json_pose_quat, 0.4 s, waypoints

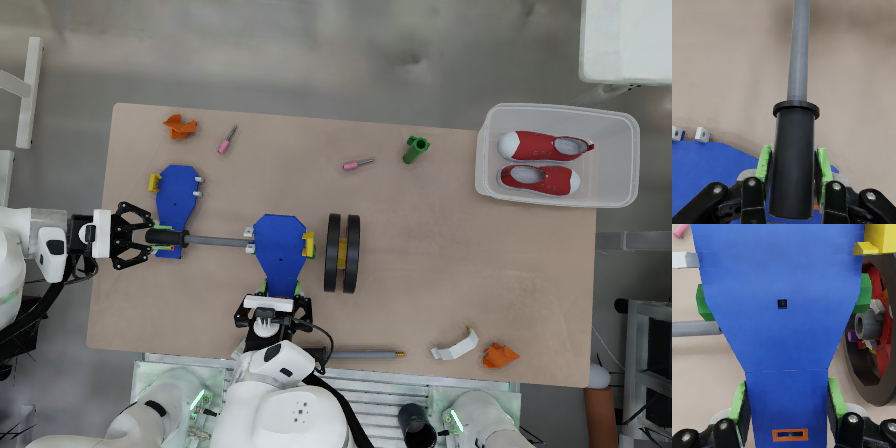R 350 110 139, 64 1 -77, 1 -100 0, 59. L 426 382 87, 1 -72 -70, -100 -2 1, 33. Camera 448 11 819, 5 0 -100, 8 -100 0
{"right": {"position": [0.350, 0.110, 0.139], "rotation": [0.001, -0.941, -0.006, -0.339], "gripper": 0.059}, "left": {"position": [0.426, 0.382, 0.087], "rotation": [0.277, 0.658, -0.644, 0.275], "gripper": 0.033}}

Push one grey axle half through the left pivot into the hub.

{"right": {"position": [0.351, 0.110, 0.094], "rotation": [0.000, -0.940, -0.005, -0.340], "gripper": 0.018}, "left": {"position": [0.423, 0.384, 0.086], "rotation": [0.279, 0.656, -0.645, 0.276], "gripper": 0.000}}
